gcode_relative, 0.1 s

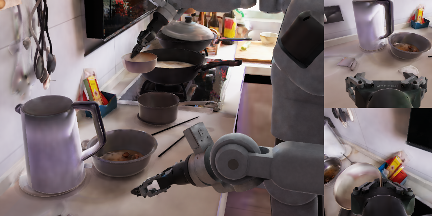R 675 -224 231, 36 62 -70, 77 -62 -15, 6. L 303 335 110, 79 -22 -56, -27 -96 0, 102. Camera -86 1026 655, 41 -82 -40, -89 -45 1

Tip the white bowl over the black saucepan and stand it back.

T1 G91 G1 X0.1 Y22.3 Z-15.6 A0.0 B0.3 C0.4 S0.0
